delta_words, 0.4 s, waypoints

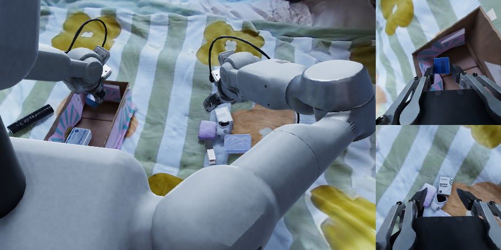R 108 902 859, -5 90 43, 94 -11 34, 75. L -298 919 916, -15 87 47, 83 37 -41, 37. Camera 1006, 1 75 66, 100 -1 0

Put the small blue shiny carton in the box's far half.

R right 9 down 4 away 4 tipnear 1 cw 3 close 1 L left 4 down 20 tipleft 1 close 15
